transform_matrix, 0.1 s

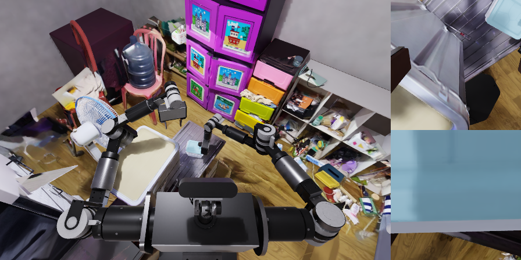R 549 -47 48, 0 0 -100, 97 -23 0, 59. L 522 151 393, -1 3 -100, 24 -97 -3, 74. Camera -146 41 1333, 56 -1 -83, 0 -100 1
right matrix: 0.232 0.973 0.000 0.549 0.973 -0.232 0.000 -0.047 -0.001 0.000 -1.000 0.048; gripper: 0.059
left matrix: 0.970 0.243 -0.007 0.522 0.243 -0.970 0.029 0.151 0.001 -0.030 -1.000 0.393; gripper: 0.074

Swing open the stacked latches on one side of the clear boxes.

right gripper: 0.048
left matrix: 0.859 0.507 -0.068 0.535 0.510 -0.860 0.036 0.115 -0.040 -0.066 -0.997 0.342
